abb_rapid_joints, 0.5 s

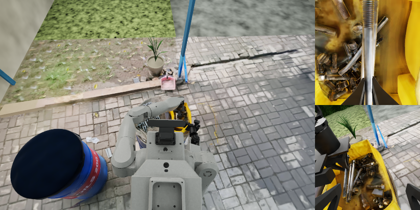R joints 31 7 -8 127 -14 -29 3, 439 -255 154, 93 0 -36, -11 -95 -28, 89. L joints 63 5 -90 -63 -31 -27 75, 581 -155 62, 0 2 -100, -2 100 2, 9. Camera -154 37 1460, 50 1 -86, 2 -100 1
T_ROB_R: MoveAbsJ [30.6,6.8,-8.2,126.8,-13.7,-28.8,2.7], vmax, fine, tool0;
T_ROB_R: g_MoveTo 88.8;
T_ROB_L: MoveAbsJ [62.8,5.3,-90.3,-63.1,-31.3,-26.8,74.5], vmax, fine, tool0;
T_ROB_L: g_MoveTo 9.5;

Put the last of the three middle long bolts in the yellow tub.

T_ROB_L: MoveAbsJ [60.9,4.1,-89.2,-60.7,-34.3,-27.9,72.9], vmax, fine, tool0;
T_ROB_L: g_MoveTo 0.0;
